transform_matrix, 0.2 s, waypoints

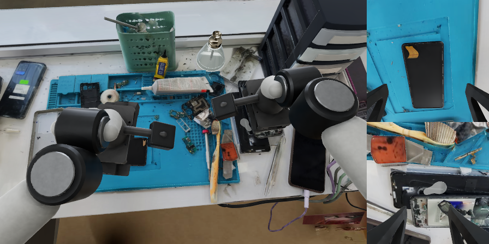R 512 -249 67, -2 0 -100, 100 10 -1, 48. L 461 37 83, 4 -5 -100, -99 14 -4, 89. Camera 309 -65 568, 38 -4 -92, -6 -100 2
right matrix: -0.098 0.995 -0.015 0.512 0.995 0.098 0.003 -0.249 0.005 -0.015 -1.000 0.067; gripper: 0.048
left matrix: -0.143 -0.989 0.038 0.461 -0.989 0.141 -0.046 0.037 0.040 -0.044 -0.998 0.083; gripper: 0.089

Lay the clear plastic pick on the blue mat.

right matrix: -0.104 0.995 -0.006 0.515 0.995 0.104 0.005 -0.247 0.005 -0.005 -1.000 0.057
left matrix: -0.079 -0.997 0.000 0.466 -0.997 0.079 0.002 0.036 -0.002 0.000 -1.000 0.060
